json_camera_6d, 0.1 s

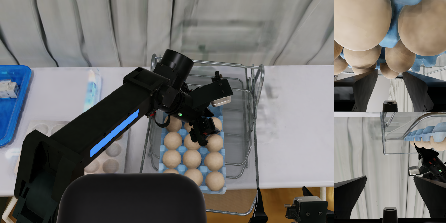R 217 156 655, -5 -73 68, -100 2 -6, 86. L 104 27 811, 66 33 67, -21 -78 59, 45. Camera 856, 3 -59 -80
{"right": {"position": [0.217, 0.156, 0.655], "rotation": [-0.033, 0.686, 0.727, -0.998, 0.017, -0.062], "gripper": 0.086}, "left": {"position": [0.104, 0.027, 0.811], "rotation": [-0.717, 0.534, 0.447, -0.211, -0.779, 0.591], "gripper": 0.045}}

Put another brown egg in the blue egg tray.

{"right": {"position": [0.217, 0.156, 0.655], "rotation": [-0.035, 0.685, 0.728, -0.998, 0.016, -0.063], "gripper": 0.086}, "left": {"position": [0.104, 0.024, 0.807], "rotation": [-0.721, 0.529, 0.448, -0.205, -0.780, 0.591], "gripper": 0.044}}
